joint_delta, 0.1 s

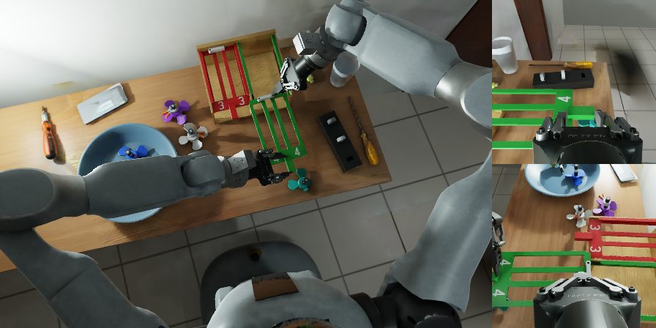R joints -133 -60 71 72 68 -2 -59, 552 -121 191, -5 50 -86, 100 10 0, 0. L joints 147 57 -81 -114 -84 8 2, 359 -124 142, 8 -76 -64, -99 -10 0, 44. Camera 160 34 1109, 22 -4 -97, -19 -98 0

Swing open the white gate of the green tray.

R492497498505498498511500 L500500500500500500500456
